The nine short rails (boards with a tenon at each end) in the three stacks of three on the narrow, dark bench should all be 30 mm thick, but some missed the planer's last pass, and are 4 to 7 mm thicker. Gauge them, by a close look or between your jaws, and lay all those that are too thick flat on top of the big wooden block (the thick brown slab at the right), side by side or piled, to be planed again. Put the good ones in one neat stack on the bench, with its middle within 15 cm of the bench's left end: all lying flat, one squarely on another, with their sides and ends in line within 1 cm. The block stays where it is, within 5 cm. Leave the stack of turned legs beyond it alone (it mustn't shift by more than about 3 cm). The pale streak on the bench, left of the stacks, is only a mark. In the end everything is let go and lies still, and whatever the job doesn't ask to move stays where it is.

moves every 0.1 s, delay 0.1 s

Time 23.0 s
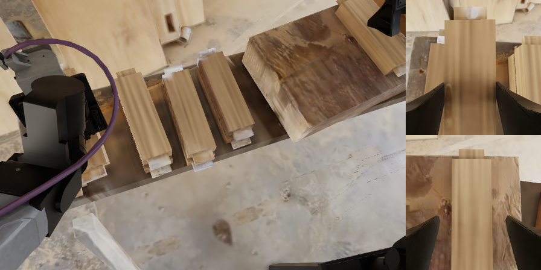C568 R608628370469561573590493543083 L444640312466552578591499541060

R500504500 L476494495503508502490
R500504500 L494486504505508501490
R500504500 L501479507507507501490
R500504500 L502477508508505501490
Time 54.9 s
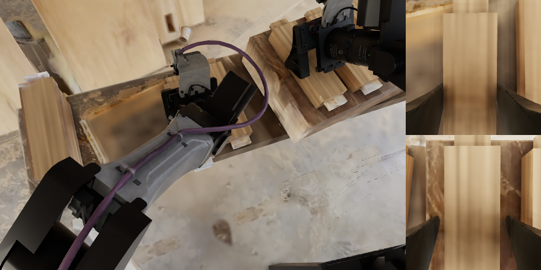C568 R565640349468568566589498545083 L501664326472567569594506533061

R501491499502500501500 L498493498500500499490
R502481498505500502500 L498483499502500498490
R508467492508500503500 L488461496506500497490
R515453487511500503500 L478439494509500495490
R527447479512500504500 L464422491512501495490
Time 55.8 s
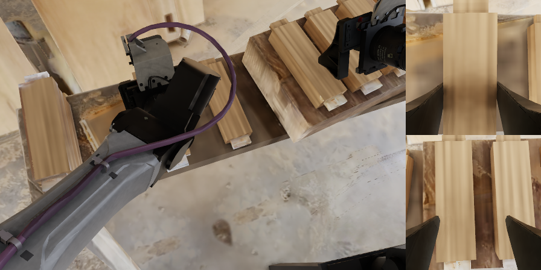C568 R577625341469559574591497541083 L484643319474562574594498535061

R504494490502496500500 L432449479507503503490
R499495494502497500500 L432451478507503503490
R499495494502497500500 L432451477507504504490
R500494494502498500500 L435456476505504504490
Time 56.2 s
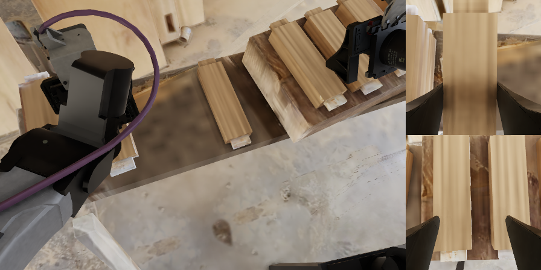C568 R579625340468559574591497542083 L456629312471557576592497538061

R499494494502498500500 L437460477504505505490
R500494496 L453470483503506504490
R500496498 L467479487501508503490
L487485493501508502490
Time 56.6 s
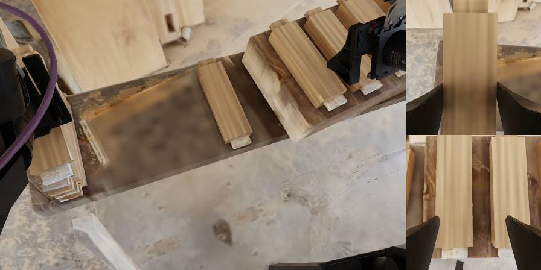C568 R579623339466558574590496543083 L438622307467556576591499540061

L498486497502507502490
L503483499504506501490
L501483499505504501490
L500483499505503501490
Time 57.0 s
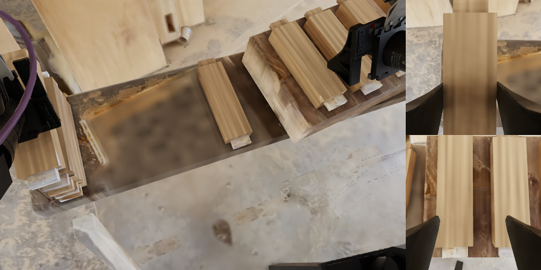C568 R578623338466558574590496544083 L436623306471558576593500536061

L499483499505502501490
L498484499505501501490
L499488500504501501490
L499492501
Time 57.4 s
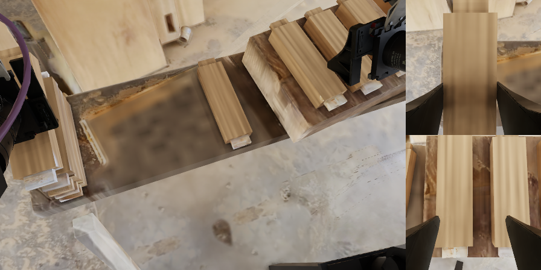C568 R579623338466558574590496544083 L436620305472556578594500534061

L499495501
L500497502
L500497502
L500497501
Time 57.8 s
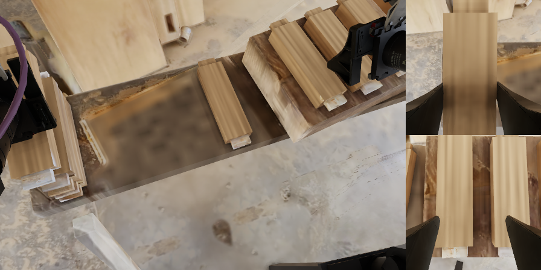C568 R579623338466558574590496544083 L436619305472555579594500534061

L500498500
L500498501
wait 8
L500516504494500500490
L500534508489500499490
L499545509485500499490
L500549507484500499490
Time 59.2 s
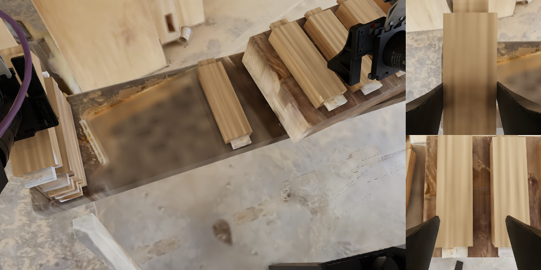C568 R579623338466558574590496544083 L436625307472561574594502533061

L500537504488500499490
L500527502491500499490
L500517500494500500490
L500511500496500500490
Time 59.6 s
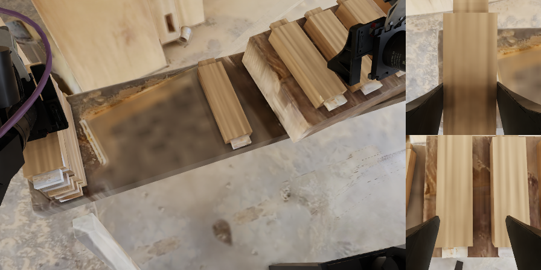C568 R579623338466558574590496544083 L436633308472567569594505533061

L500508499
L500508499
L500508499497500500523
L500508499497500500523
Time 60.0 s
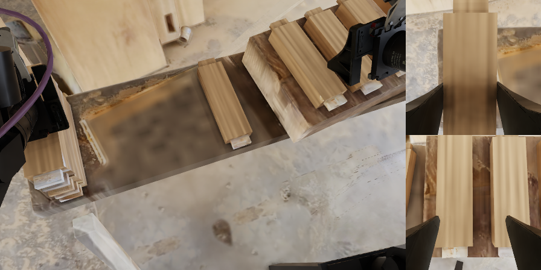C568 R579623338466558574590496544083 L436634308472567569594505533063

L500508499497500500517
L500510498497500500500
L500508497
L500506497
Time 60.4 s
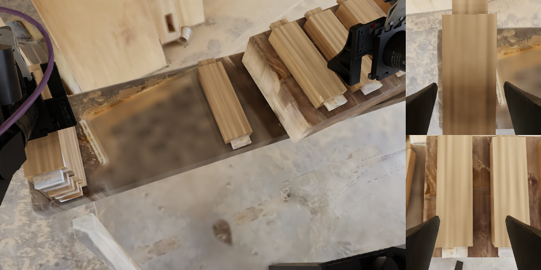C568 R579623338466558574590496544083 L436634309472568568594505533083

L500495496501500500500
L500485495504500500500
L501462492510500500500
L501440489515500501500
L508437494516500501500
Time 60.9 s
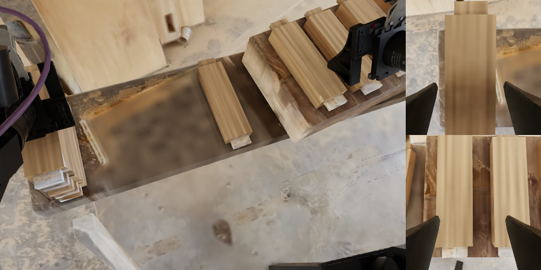C568 R579623338466558574590496544083 L436630308472565570594504533083

L516444501513500500500
L535475510506499499500
L553499517503498498500
L562517523500497498500
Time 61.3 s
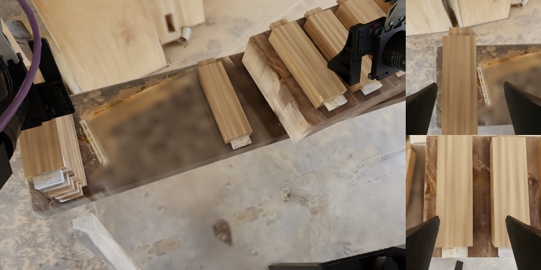C568 R579623338466558574590496544083 L443615309474556579595500531083

L562525525499494498500
L561523527501493497500
L561520528502492497500
L561520529502492496500
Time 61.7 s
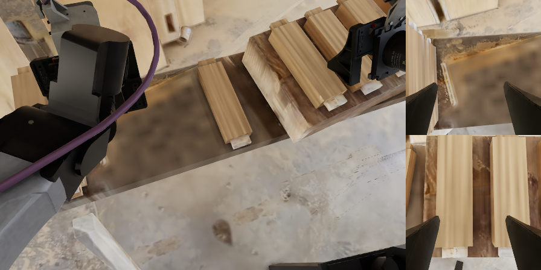C568 R579623338466558574590496544083 L467625317476560576596501529083

L562521529502493496500
L563523528502493497500
L563524526501494497500
L564524526501494497500
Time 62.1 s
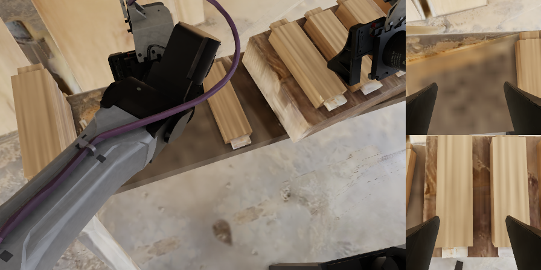C568 R579623338466558574590496544083 L489635327476562575595499531083

L564524526501495497500
L563525526501495497500
L561526524501495497500
L545524518500496498500
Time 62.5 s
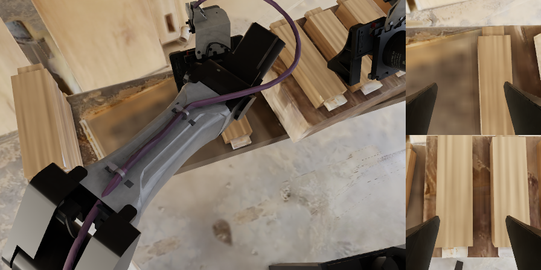C568 R579623338466558574590496544083 L511645336476564573595499532083

L531521511500496499500
L514511505501496500500
L506502502502497500500
L503499499502498501500
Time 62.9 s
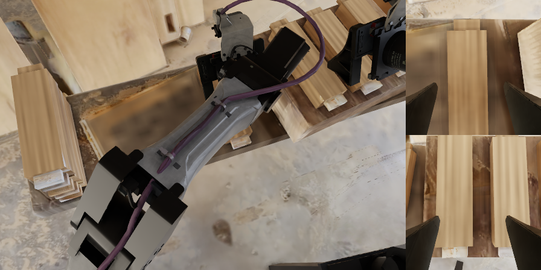C568 R579623338466558574590496544083 L521652340475566571594498534083

L503499498
L503499498
L503500498
L502501498
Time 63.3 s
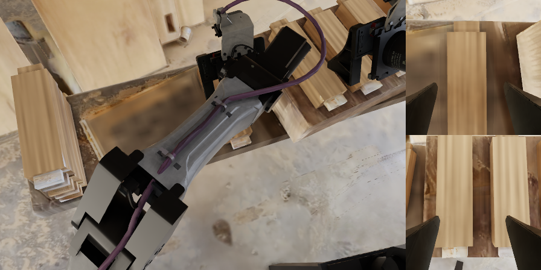C568 R579623338466558574590496544083 L521651340475565572594498535083

L501503498
L499503499
L499502500
hold
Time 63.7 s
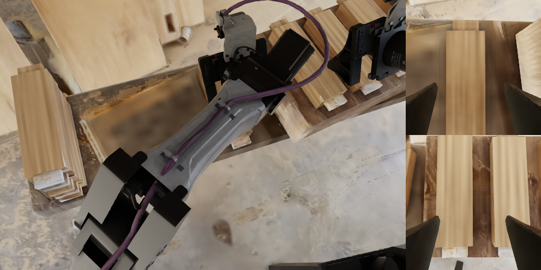C568 R579623338466558574590496544083 L522651340474564572593498536083

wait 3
L499513499498500501500
L499527498496500503500
L498535497494500504500
L497537497494500504500
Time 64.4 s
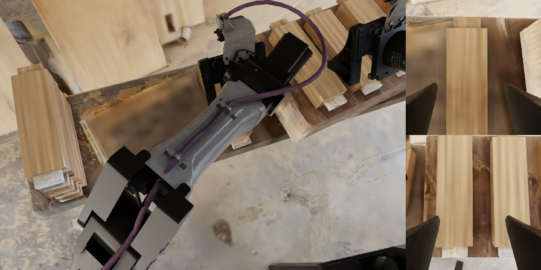C568 R579623338466558574590496544083 L521655339472565570593501536083

L498526497496500503500
L499515498
L499507499
L499505499
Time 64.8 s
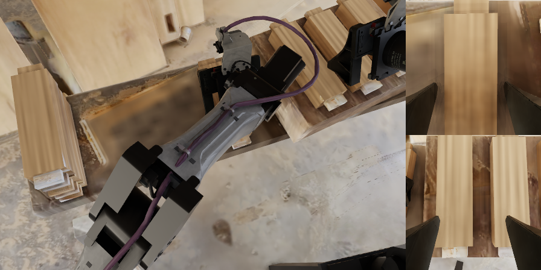C568 R579623338466558574590496544083 L521663338470567568593506536083

L499505499
L499506498
L499505498
L498506498
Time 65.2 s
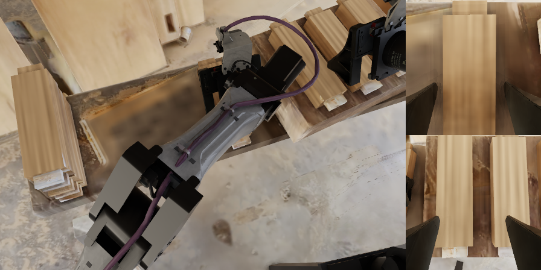C568 R579623338466558574590496544083 L521663339470567568593505536083

L498505498498500501463
L499503498499500501463
L499502499499500500479
L499502499499500501486
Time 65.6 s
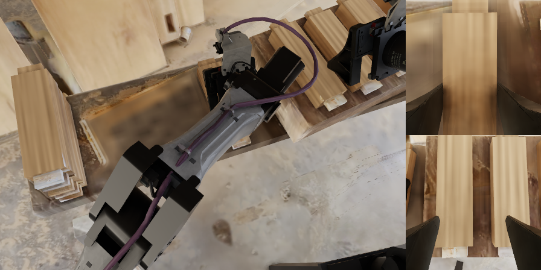C568 R579623338466558574590496544083 L521664338470567568593506536061

L499502499499500501486
L499502499499500500486
L499492499
L498482499501500499490
L490460497504500498490
L481439494506501496490
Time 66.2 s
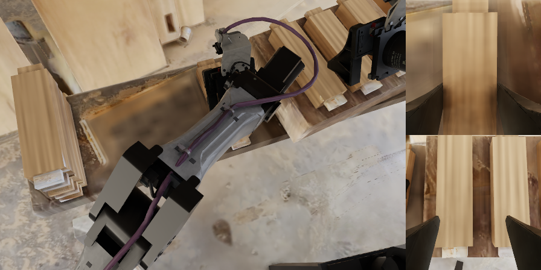C568 R579623338466558574590496544083 L520664337469568567593507536061

L465422488508501496490
L458406488511501494490
L446402489514500494490
L438408487514500495490
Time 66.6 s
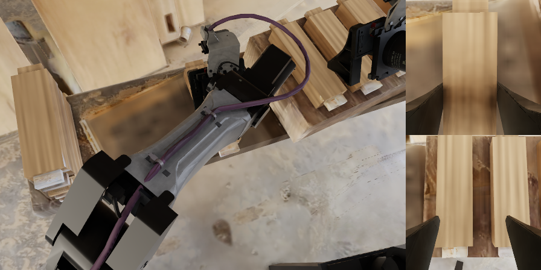C568 R579623338466558574590496544083 L511652331470568567593506535061

L433423482511501498490
L432435478509502499490
L432442476508503500490
L432444475509503500490
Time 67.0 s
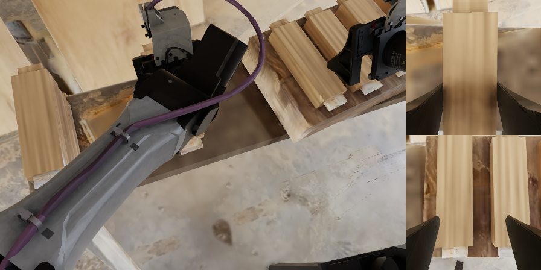C568 R579623338466558574590496544083 L489634324470563572593502537061

L433445474509504500490
L432447473509504500490
L432451472509505501490
L433454472509505501490
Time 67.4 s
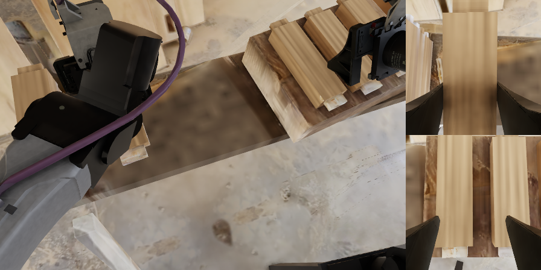C568 R579623338466558574590496544083 L461622314469560574592500539061

L437458472508506502490
L441461473508507502490
L457468478507508502490
L471473483506509502490
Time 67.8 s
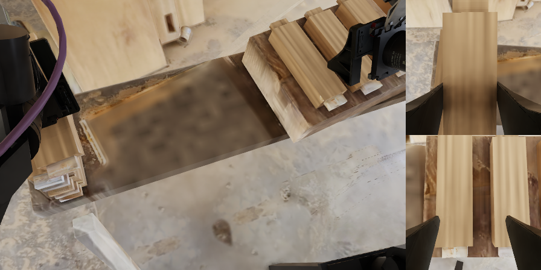C568 R579623338466558574590496544083 L441614307466557575591500541061

L489479491505509502490
L499483495505508501490
L503484497505506501490
L501482497506504501490
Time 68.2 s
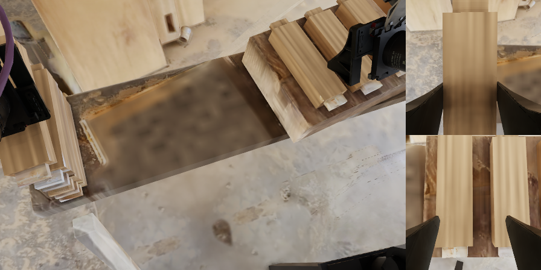C568 R579623338466558574590496544083 L436613305470557577593500536061

L500481497506503501490
L500481497506502501490
L499483498505502500490
L499488499504501500490
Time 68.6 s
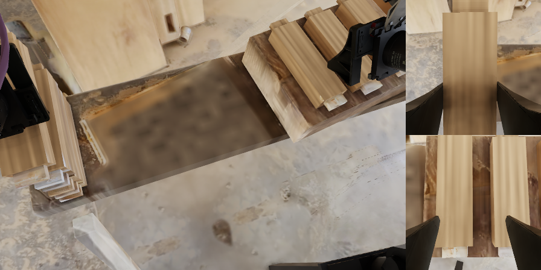C568 R579623338466558574590496544083 L436611304471555578594500535061

L499493501
L501495502
L500496502
L500496502
L500496501
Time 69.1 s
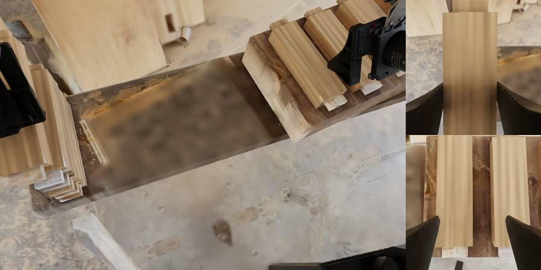C568 R579623338466558574590496544083 L436610304472554580594499534061

L500497501
L500497501
L500497501
L500497500
L500497500
L500497501
L500497501
L500497500
L500498500
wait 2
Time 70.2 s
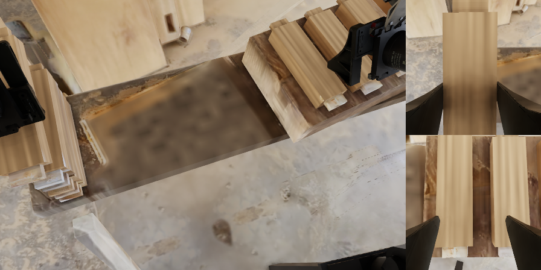C568 R579623338466558574590496544083 L436609304472553580594499534061

hold
L500515506495500500490
L499531511490500500490
L499542513486500499490
L500548512485500499490
L500541508487500499490
L500535505489500499490
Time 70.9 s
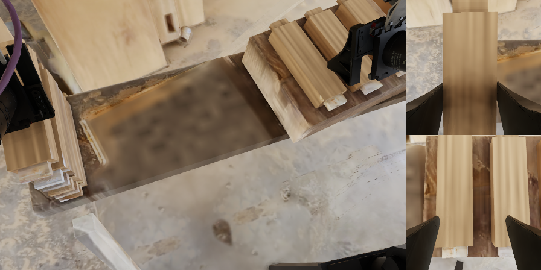C568 R579623338466558574590496544083 L436620308472563573594503534061

L500528504491500500490
L500524502492500500490
L500518501494500500490
L500513500496500500490
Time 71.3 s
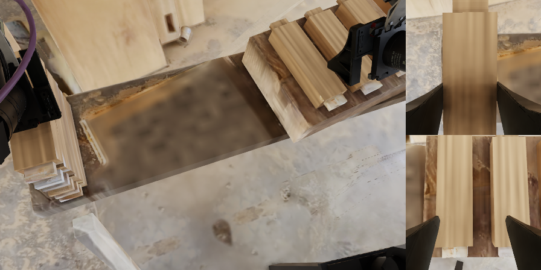C568 R579623338466558574590496544083 L436624309472566569594504533061

L500511500496500500490
L500511499497500500490
L500511500497500500523
L500511499496500500523
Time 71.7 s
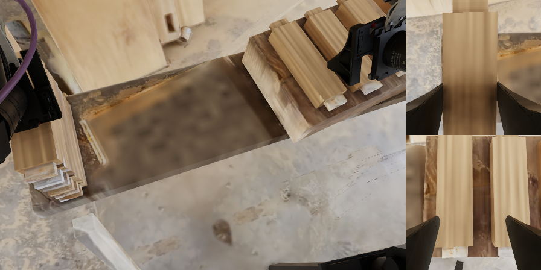C568 R579623338466558574590496544083 L436625309472566569594504533063

L500511499496500500517
L500511498496500500500
L500510497497500500500
L500507497
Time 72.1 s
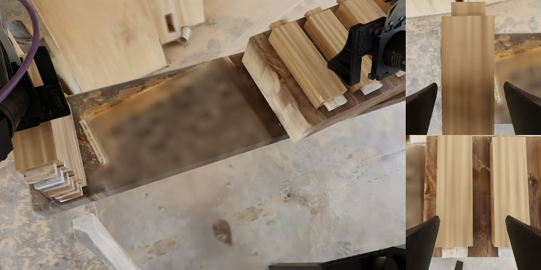C568 R579623338466558574590496544083 L435626310472567569594505533083

L500498494500500500500
L501490491503500500500
L503474482508500501500
L506460474512500501500
L510459462511500501500
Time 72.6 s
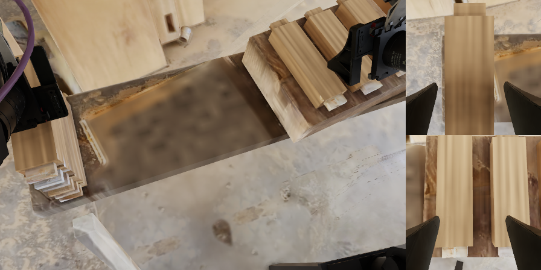C568 R579623338466558574590496544083 L436621307472564572594503534083

L513468456509499501500
L514484460504499500500
L511493468
L505501482
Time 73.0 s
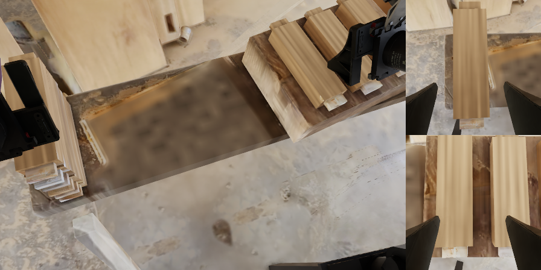C568 R579623338466558574590496544083 L440608294473556578595500532083

L502505490
L501507494
L501507495
L501507495
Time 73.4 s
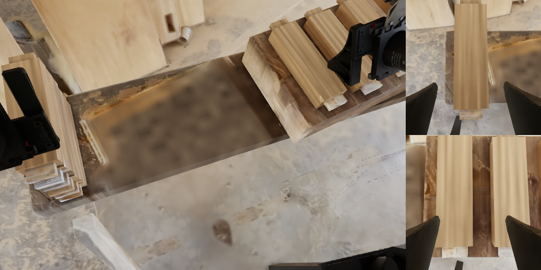C568 R579623338466558574590496544083 L440608293472556578594500533083

L501506495
L501505496
L500502497
hold
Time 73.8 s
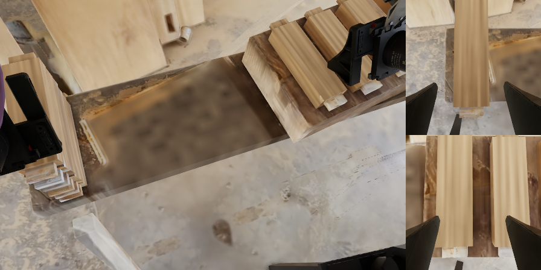C568 R579623338466558574590496544083 L440609292472557577594500534083

hold
hold
hold
hold
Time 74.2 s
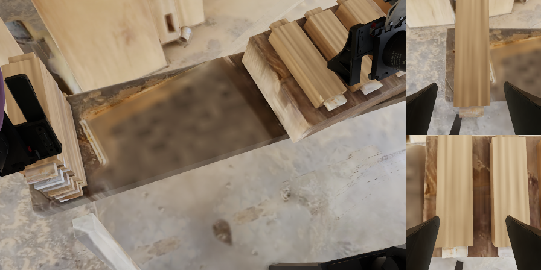C568 R579623338466558574590496544083 L440609291471557577594500535083

hold
hold
hold
hold
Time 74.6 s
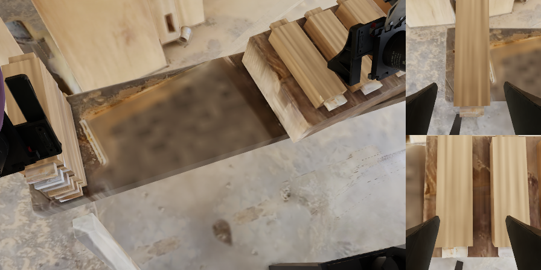C568 R579623338466558574590496544083 L440609291471557577594500535083

hold
hold
hold
hold
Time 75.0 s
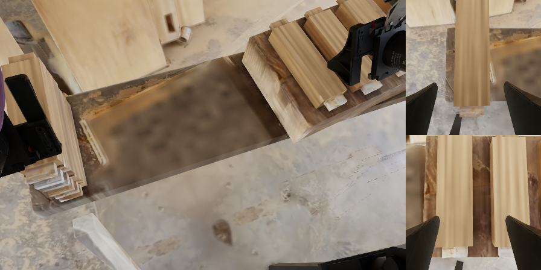C568 R579623338466558574590496544083 L440609291471557577594500535083

done
